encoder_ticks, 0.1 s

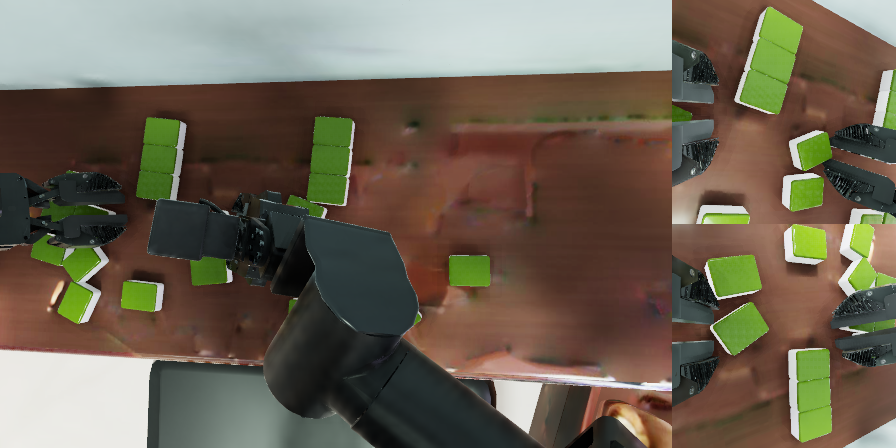R joints -15 -24 52 -106 10 48 42, 323 37 20, 10 56 -82, 99 -17 0, 16. L joints -10 53 -38 -96 5 16 -51, 350 205 20, 8 -57 -82, -99 -16 1, 16. Camera 302 -212 715, 4 18 -98, 1 -98 -18
1878,1770,2644,844,2167,2599,2523,16,1935,2654,1620,955,2108,2234,1473,16

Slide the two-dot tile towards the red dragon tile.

1833,1783,2634,908,2156,2567,2545,15,1877,2612,1606,1014,2087,2231,1443,15
